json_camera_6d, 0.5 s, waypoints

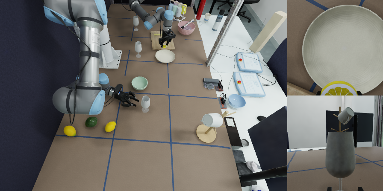R -55 56 1111, 91 41 -12, -41 75 -52, 44. L 207 -493 1457, -1 57 82, -90 34 -25, 58. Camera 1004, 1 -57 -82
{"right": {"position": [-0.055, 0.056, 1.111], "rotation": [0.120, -0.524, -0.843, -0.408, 0.748, -0.523], "gripper": 0.044}, "left": {"position": [0.207, -0.493, 1.457], "rotation": [0.426, 0.742, -0.517, -0.905, 0.344, -0.252], "gripper": 0.058}}

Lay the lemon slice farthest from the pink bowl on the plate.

{"right": {"position": [-0.055, 0.056, 1.111], "rotation": [0.120, -0.524, -0.844, -0.408, 0.749, -0.523], "gripper": 0.044}, "left": {"position": [0.210, -0.470, 1.435], "rotation": [0.271, 0.789, -0.551, -0.963, 0.217, -0.163], "gripper": 0.017}}
